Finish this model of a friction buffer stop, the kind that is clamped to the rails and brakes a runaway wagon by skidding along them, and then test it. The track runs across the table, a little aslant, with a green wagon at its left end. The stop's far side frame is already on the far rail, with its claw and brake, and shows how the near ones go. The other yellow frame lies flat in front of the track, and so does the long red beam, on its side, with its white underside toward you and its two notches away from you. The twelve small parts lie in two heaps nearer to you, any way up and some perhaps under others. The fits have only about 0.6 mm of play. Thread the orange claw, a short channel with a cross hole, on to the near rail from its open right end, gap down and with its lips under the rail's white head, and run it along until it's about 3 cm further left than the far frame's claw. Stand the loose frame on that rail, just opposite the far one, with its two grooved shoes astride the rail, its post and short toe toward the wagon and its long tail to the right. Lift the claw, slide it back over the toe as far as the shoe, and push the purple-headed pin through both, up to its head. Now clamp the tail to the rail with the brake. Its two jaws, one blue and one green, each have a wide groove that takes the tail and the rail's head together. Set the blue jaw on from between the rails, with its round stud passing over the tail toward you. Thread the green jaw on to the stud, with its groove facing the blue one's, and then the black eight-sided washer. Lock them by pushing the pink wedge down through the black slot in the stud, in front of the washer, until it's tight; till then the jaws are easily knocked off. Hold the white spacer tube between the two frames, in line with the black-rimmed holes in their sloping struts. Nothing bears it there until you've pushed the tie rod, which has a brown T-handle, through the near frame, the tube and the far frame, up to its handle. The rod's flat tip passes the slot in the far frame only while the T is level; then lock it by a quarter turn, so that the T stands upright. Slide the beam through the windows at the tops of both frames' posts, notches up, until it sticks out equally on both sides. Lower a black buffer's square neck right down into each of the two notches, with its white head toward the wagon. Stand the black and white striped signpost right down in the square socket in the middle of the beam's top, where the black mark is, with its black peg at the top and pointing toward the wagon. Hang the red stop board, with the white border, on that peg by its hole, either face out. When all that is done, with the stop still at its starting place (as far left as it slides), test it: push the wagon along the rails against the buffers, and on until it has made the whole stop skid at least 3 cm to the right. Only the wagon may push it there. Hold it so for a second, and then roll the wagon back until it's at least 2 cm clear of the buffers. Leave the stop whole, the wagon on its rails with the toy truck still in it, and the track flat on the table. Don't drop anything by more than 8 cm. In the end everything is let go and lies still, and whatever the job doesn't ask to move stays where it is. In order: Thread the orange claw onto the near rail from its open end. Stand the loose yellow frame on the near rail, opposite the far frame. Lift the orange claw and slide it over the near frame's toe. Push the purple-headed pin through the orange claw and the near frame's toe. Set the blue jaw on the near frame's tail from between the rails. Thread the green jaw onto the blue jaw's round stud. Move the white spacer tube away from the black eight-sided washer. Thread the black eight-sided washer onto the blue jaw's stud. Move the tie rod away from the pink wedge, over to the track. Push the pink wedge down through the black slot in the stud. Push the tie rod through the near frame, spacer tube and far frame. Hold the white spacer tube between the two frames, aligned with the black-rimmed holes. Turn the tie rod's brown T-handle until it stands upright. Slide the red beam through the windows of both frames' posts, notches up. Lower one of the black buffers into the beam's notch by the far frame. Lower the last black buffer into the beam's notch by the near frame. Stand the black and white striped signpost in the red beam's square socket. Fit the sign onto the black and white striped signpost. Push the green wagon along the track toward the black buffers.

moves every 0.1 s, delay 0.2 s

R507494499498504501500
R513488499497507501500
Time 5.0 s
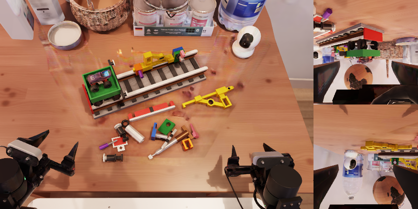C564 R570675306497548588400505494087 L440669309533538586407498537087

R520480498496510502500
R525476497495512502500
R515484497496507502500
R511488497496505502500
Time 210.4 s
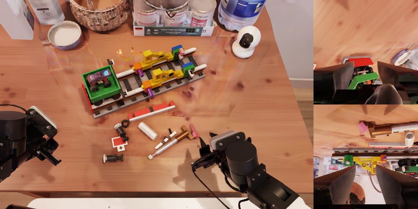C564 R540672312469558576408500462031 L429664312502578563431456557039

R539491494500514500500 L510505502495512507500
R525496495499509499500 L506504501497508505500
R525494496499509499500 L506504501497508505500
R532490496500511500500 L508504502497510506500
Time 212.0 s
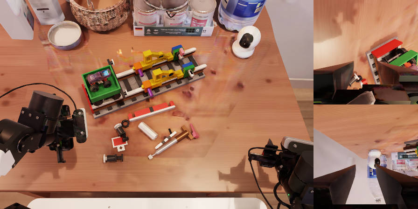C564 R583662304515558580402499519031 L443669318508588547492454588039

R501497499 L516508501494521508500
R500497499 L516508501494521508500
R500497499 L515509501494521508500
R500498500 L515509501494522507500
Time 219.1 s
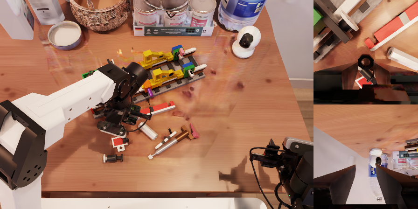C564 R584661304515557581402499519031 L479687330499600503595502470025

hold
R493501502501495501500 L503493499497499496490
R486502504502489503500 L506488498494498492490
R477505506503483505500 L511487497491497487490
R472506508504480505500 L515489496489496484490
R467506509505478505500 L519491495487496482490
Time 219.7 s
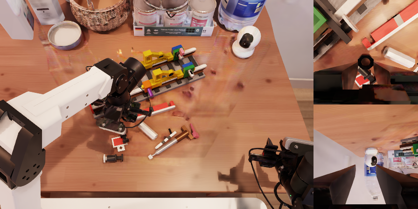C564 R581661305508556583401496512031 L480684331506600499596494472025

R465506510505478505500 L520493495487496482490
R463506510505478505507 L520494495487496482490
R463506510505479505507 L520493496488496481490
R462505510505479505500 L520494496488496481490
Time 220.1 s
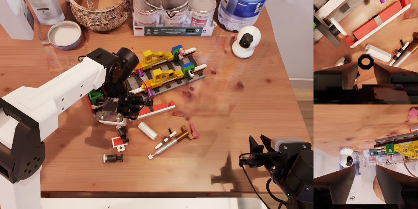C564 R570664309482551584402489486033 L486680329528595485593469480025

R462505510505479505500 L520493497488495481490
R461505510506479505500 L517495498490496483490
R461504511506479506500 L514496499491496485490
R476500507505487504500 L508499499494497491490
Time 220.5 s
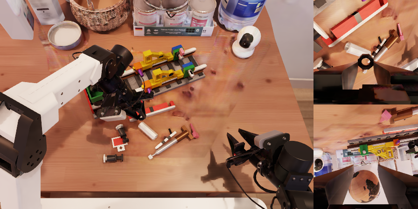C564 R556667314457546578410484460037 L493677328550583474584446490025

R475500506505487504500 L504501499497498496490
R468505507505483504500 L502502499
R476504504504487503500
R475500505505486503500
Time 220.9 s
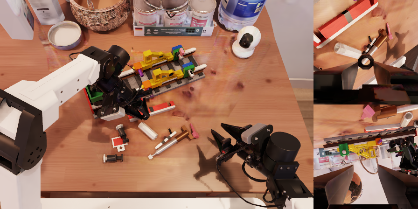C564 R545669318441539570420481443037 L495677328559576471578438495025

R468504506505483504500
R476502504504487504500
R476499505506486504500
R468502507505482505500
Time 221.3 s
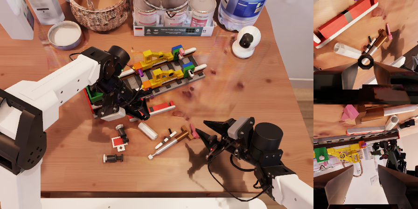C564 R535672320427534559432480429037 L495677328559575471578437496025

R476502503504486503500
R476501502505486504500
R470504504505483505500
R465506504505480505500
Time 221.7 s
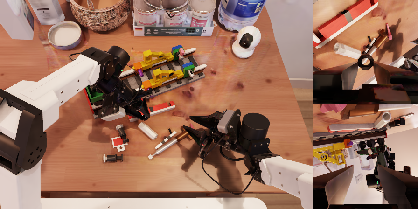C564 R525673324417528547447480418037 L496677328559575471578437496025

R468503503505481505500
R477503500503486504500
R481504499502489503500
R483504499502490502500
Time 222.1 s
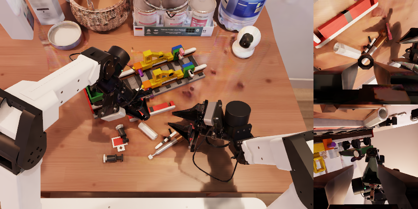C564 R513674327407520530467483407037 L496677328559575471578437496025

R485504499501490502500
R488504498501492502500
R490505497500493501500
R494504496500495501500
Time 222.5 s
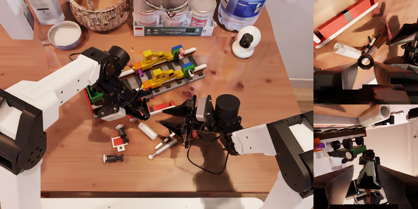C564 R507675328403517520478484404037 L496677328559575471578437496025

R495504496499497500500
R494505497
R493505498
R493505499
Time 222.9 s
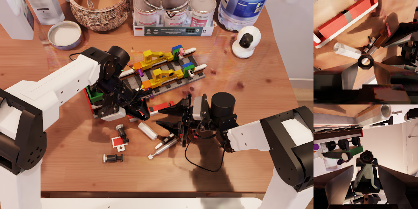C564 R504675328402515515483486403037 L496677328559575471578437496025

R496504499
R499504499
R500505499
R500505499
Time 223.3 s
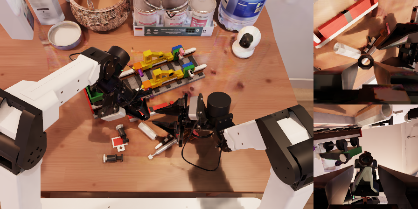C564 R502675329402515515483486402037 L496677328559575471578437496025

R500504498
R500503498
R500502498
R500502499
